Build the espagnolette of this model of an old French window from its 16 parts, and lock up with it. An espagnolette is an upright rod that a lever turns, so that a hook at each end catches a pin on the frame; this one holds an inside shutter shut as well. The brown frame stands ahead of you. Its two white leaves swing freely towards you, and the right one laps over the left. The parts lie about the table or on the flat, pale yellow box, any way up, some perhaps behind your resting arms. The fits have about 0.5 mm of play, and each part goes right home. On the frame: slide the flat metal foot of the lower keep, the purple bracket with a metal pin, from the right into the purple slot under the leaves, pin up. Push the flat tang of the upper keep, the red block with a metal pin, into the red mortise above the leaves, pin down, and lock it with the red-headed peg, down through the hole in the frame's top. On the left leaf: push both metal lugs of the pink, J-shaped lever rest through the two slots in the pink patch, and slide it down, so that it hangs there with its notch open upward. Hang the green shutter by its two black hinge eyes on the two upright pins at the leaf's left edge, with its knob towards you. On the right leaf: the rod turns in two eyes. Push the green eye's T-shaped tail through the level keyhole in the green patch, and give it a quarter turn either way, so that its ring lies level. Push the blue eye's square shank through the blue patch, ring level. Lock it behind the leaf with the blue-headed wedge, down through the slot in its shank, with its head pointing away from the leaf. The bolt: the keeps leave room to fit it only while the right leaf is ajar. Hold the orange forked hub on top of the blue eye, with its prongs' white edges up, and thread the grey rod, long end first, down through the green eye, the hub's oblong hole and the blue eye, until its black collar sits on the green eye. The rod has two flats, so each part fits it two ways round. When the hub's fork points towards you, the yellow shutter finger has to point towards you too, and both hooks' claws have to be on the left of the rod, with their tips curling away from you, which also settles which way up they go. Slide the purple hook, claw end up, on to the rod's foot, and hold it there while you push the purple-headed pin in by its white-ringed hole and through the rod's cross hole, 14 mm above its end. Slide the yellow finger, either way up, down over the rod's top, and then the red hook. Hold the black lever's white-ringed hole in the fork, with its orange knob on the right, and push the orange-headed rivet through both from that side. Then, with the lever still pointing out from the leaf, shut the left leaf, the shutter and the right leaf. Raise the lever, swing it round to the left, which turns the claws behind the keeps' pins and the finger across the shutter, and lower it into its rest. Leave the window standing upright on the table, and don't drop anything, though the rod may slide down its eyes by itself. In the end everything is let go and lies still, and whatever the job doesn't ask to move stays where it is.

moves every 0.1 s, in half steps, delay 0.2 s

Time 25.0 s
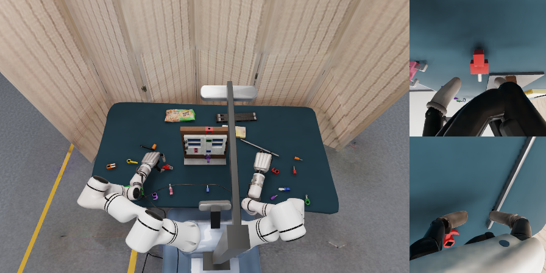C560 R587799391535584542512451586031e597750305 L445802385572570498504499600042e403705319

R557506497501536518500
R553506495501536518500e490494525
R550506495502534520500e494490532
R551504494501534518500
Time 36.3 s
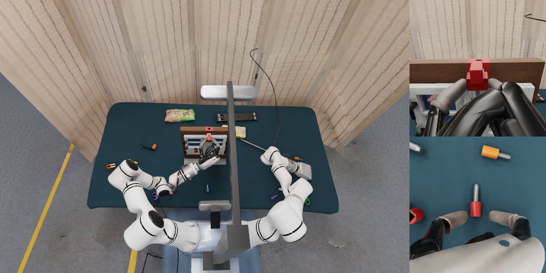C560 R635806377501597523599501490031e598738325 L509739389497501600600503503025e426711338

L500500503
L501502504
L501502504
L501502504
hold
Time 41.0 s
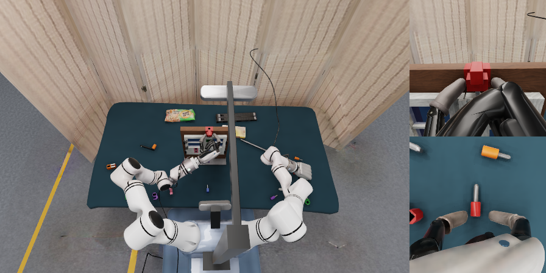C560 R635807377502597523599501489031e598738325 L509739396496502600600503503033e428710340

R493516504
R497514503
R498514504
R498512504
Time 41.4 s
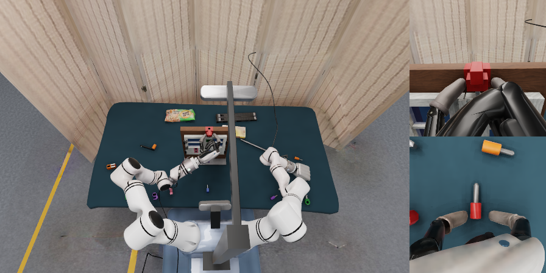C560 R634810377501598521599501489031e596739326 L509739396496502600600503503033e428710340

R497512503500500500492
R497512503500500500492
R497508503500498500492
R497504503
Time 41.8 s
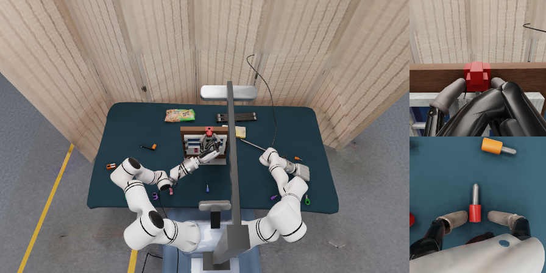C560 R635813377502598521599501489027e594739327 L509739396496502600600503503033e428710340

R499502501500500500480e501492507
R499502499500500500481e503492506
R500502500499500499488
R500502500500500500488
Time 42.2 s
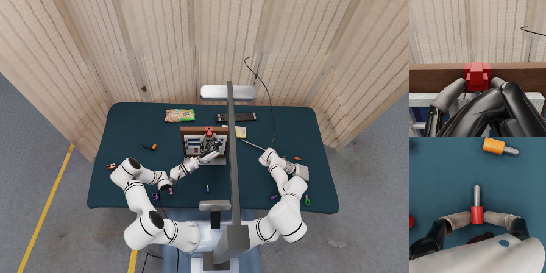C560 R634813377501598522599501490015e594739327 L509739396496502600600503503033e428710340

R497502500500500500488
hold
hold
hold
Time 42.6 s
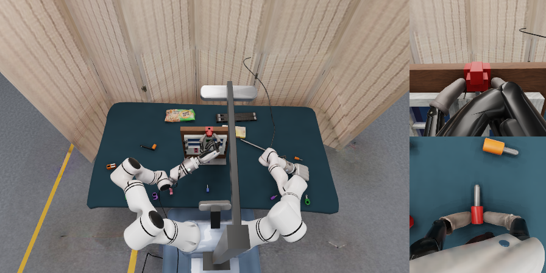C560 R634813378502598522599500489015e594738328 L509739396496502600600503503033e428710340

hold
R491472502499496499490 L499500487
R485442508499490496490 L501500475
R495444507500492494490 L500502479
R485458511498486486490 L500500473
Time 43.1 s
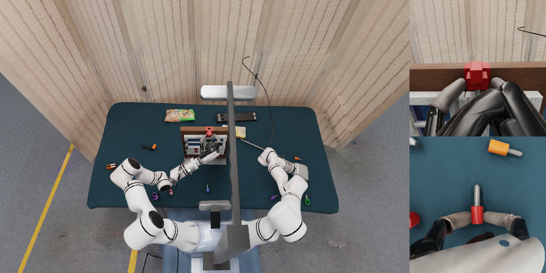C560 R632808379502598521600500493015e595738327 L509739394497502600600503503033e427711340

R466462522498474480490 L499498463
R453462532498468480490 L487516453492500497492
R459462526498470480490 L471534450487498495492
R472472517498480486490 L476530465492498497500
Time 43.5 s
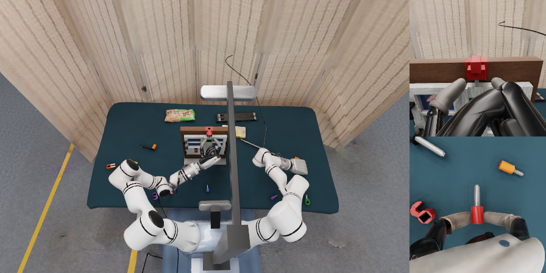C560 R626800382510597520599488509015e595738327 L509740387497503600600503503033e425713338

R475476514498484489490 L473532473490498495500
R472474517499480487490 L463542471486498494500
R468472521501478486490 L459550470485496495500
R469472520501478486490e497488514 L459548470486496497500
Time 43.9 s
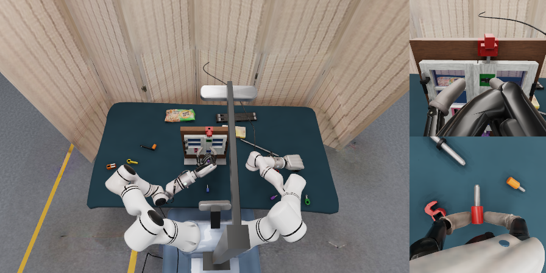C560 R620795385516596521595479523015e594737328 L503748380496512599600500504030e421717334

R467470520499478484490e497486514 L458550468483496496500
R471468518498478486490 L458548468483496496500
R469468520499478487490 L458548468485496495500
R469468520501478486490 L458548468485496495500
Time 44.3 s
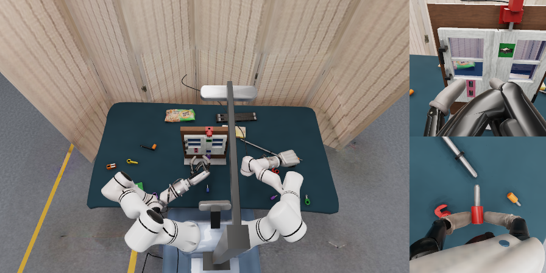C560 R614790388522595522589471536015e593736330 L496757374495522597600498506030e418721329

R468470518501478486490 L459548467486496497500
R469470517499478484490 L459546467485494498500
R468468518499478484490 L458548465483494496500
R468468518501480486490 L459546467485496495500
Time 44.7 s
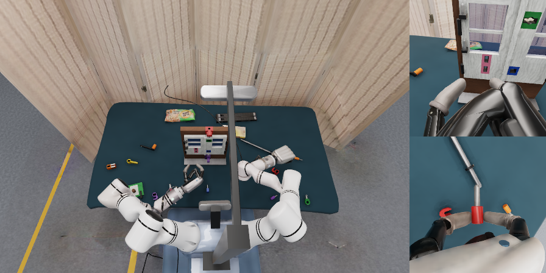C560 R608785392527593525579464549015e592735331 L488767368493533594600496509030e415725323

R468468518501480486490 L461546466483496496500
R469468517501478486490 L461546466483494496500
R469470517502480487490 L463542469485494498500
R483480510502488490490e500504497 L477526480492496500500
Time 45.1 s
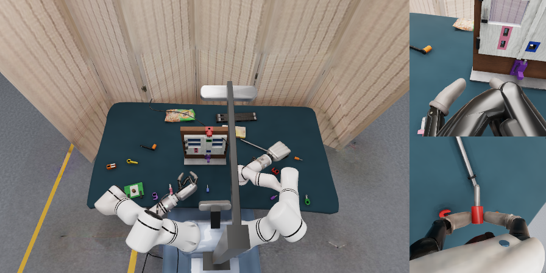C560 R600779395533590529565456562015e591734333 L479778360491546588599494513030e412728317

R485484511502490493490e502508493 L481520485493498498500
R485486508500490494490 L480522483492498497500
R485486508500490494490 L480522483493496498500
R488488508500492494490 L485516487494496500500
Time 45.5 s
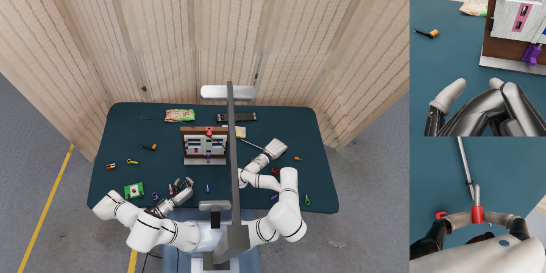C560 R597775397536588532557452566015e591734333 L475783356490551585599494515030e411729313

R490488507502494496490 L488512490
R491488505502494496490e503508492 L489510494496498498500
R493490504502494496490e503510489 L490510492
R494496503 L492508494497498500500
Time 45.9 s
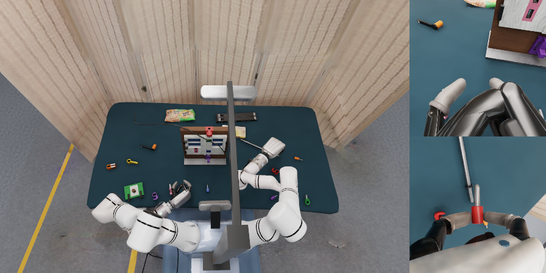C560 R595773398537586534552450569015e591733334 L472787354489555583598495517030e410731311

R494494503500496497490 L492508494
R493494504 L492508494496500498500
R494494505 L493506495
R498494504e505510490 L496500498
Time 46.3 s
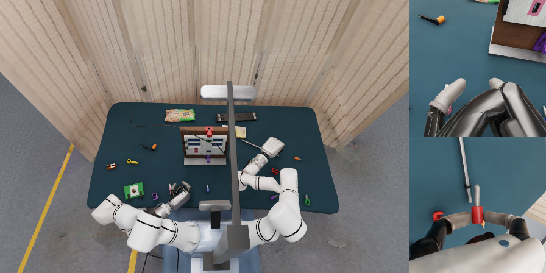C560 R594773398538586535549449571015e591734333 L470789353489557582598495517030e410731310

R500496503e506510489
hold
hold
hold
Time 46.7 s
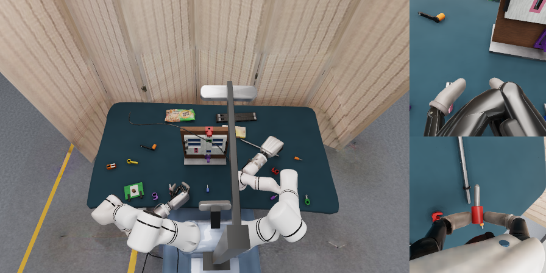C560 R593772399538585535548449571015e591735332 L470789352489557581598494517030e410731309

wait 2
R488488505500488494490 L484522488492496500500
R474476510501478486490 L469544474485494498500
R471470513502478485490 L462554470483494499500
R468470515502478485490 L464556476483494499500
R464468517502478485490e510498496 L466558480482494501500
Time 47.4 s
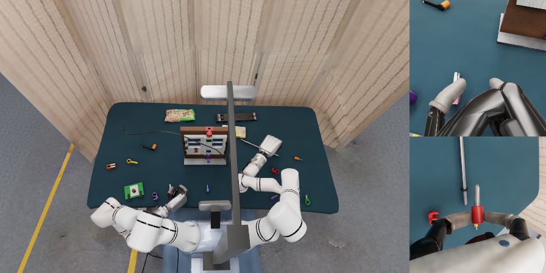C560 R590769400540583539539446575015e593734332 L466795349488563576598495520030e409732307

R462470515499478484490e512502492 L468558483483494502500
R458468516501476483490 L483536491490496501500
R452460519501470480490 L497512497
R445456520501468477490
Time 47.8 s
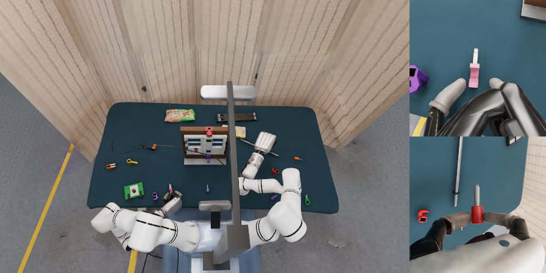C560 R582762403543578546518443580015e595732333 L459806345485572567597497525030e410735303

R447456519503468476490e515480508
R444458519503468476490e515480505
R447460516504470478490
R445458517503470476490
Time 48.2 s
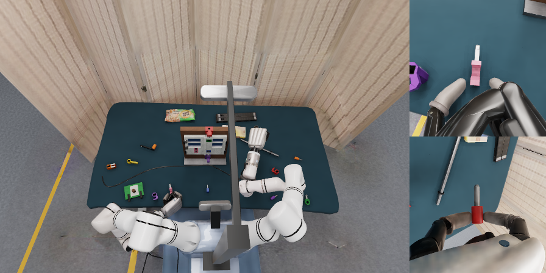C560 R571754407544570557489442580015e597727335 L459806345485572567597497525030e410735303

R443456517504468475490
R443456514504468475490
R444458513504470475490
R444458513504472475490
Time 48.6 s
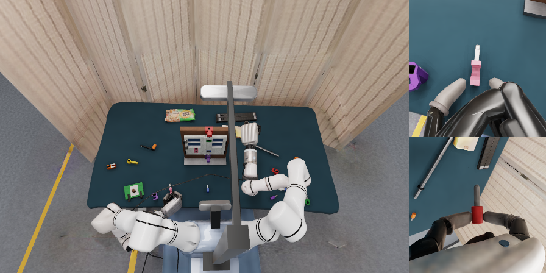C560 R561747410542562566466443575015e600720338 L459806345485573567597497525030e410735303

R444460510504472475490
R443462509504470478490
R443460509504470475490
R443460509506470473490
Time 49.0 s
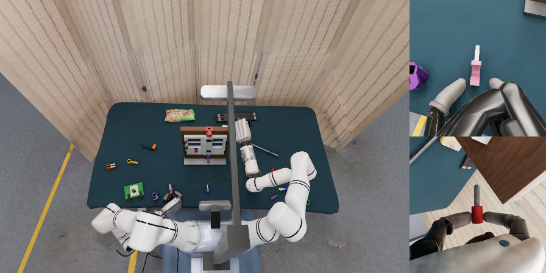C560 R550739412538553576442450564015e601709341 L459806345485573567597497525030e410735303

R443460506506470473490
R442462501506472473490
R441462500506472473490
R438468497504470475490
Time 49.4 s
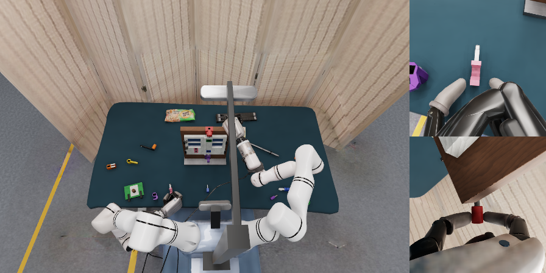C560 R539731414530544584422461549015e602696342 L459806345485573567597497525030e410735303

R439468496504470475490
R440472490506472473490
R440472487506472473490
R443482482503472476490
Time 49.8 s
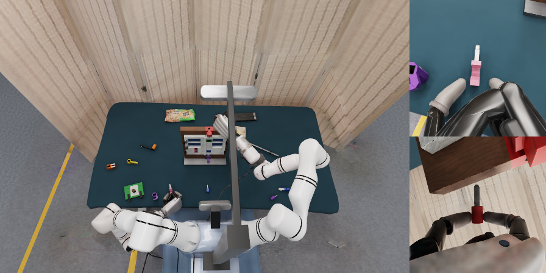C560 R527724413519537591408475530015e601682341 L459806345485573567597497525030e410735303

R453486481502476479490
R468494483502484485490
R477496486501488489490
R479500486499488490490
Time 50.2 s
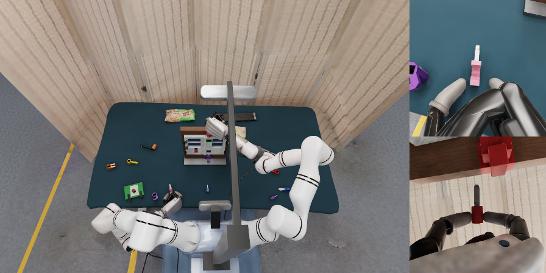C560 R516721409508534594401489513015e599673339 L459806345485573567597497525030e410735303

R481498488502490490490
R486498491502494493490
R489500491499494496490
R491502490499494496490
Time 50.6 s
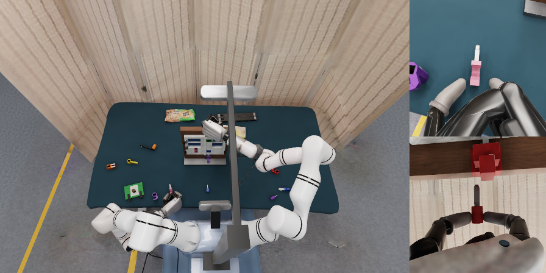C560 R512721406504533594400496505015e598670338 L459806345485573567597497525030e410735303

R489498491500494494490
R489498491500494494490
R488498490502494496490
R490498492
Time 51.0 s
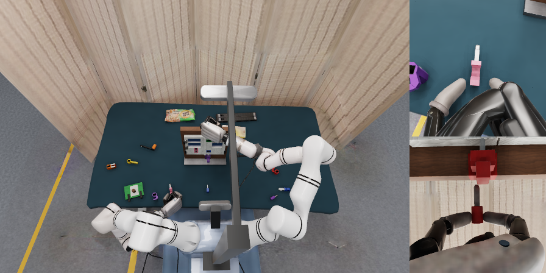C560 R510722405501534594400499502015e598668338 L459806345485573567597497525030e410735303

R496498496
R497500497
hold
hold
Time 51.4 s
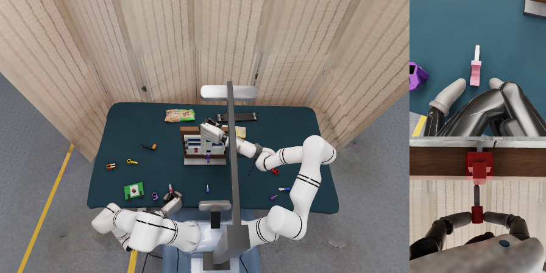C560 R509722404500533594400500500015e597668337 L459806345485573567597497525030e410735303

hold
R497504500497500503490
R493508501496502504490
R496506501
R497504500
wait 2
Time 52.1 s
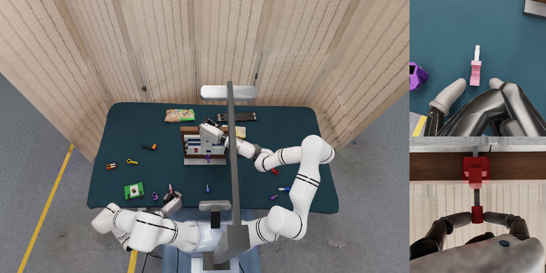C560 R508723403500535594400499500015e597669338 L459806345485573567597497525030e410735303

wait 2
R501502501
R503504503
R503504503
R503504503
R501502501
